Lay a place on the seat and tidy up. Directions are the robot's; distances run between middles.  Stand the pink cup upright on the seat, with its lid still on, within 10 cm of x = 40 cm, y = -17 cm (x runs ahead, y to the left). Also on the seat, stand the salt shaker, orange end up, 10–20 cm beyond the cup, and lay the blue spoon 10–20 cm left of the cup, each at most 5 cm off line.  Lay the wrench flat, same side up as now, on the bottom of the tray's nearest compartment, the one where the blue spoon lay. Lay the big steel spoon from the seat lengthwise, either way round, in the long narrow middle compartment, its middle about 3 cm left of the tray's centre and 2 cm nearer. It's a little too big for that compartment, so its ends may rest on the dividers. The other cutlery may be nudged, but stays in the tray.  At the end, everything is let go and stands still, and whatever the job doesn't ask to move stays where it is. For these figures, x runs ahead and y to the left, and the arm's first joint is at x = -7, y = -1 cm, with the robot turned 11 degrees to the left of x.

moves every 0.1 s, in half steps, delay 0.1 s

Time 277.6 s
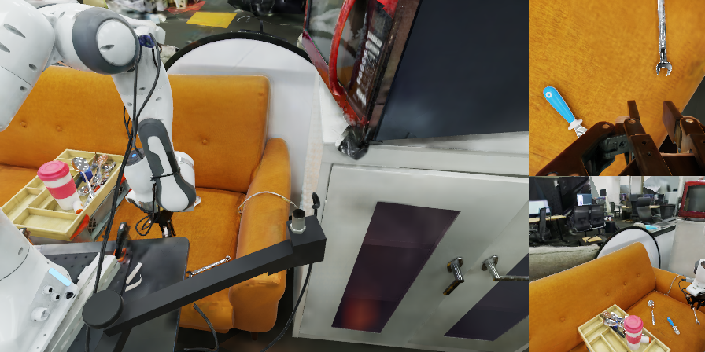C543 R427719406509600498533495406028e419554395

R606580485498482506500
R569568491498484506500
R544554498498486506500
R520532504499488504500
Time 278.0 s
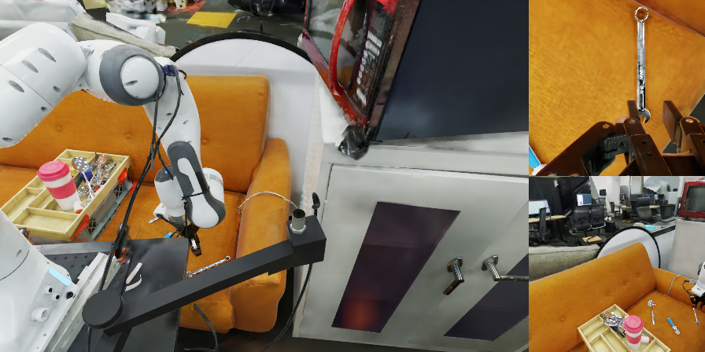C543 R444731402508600497539494408028e428567393

R507512506501492504500
R501498504501494502500
R501490502501494502500
R499488502
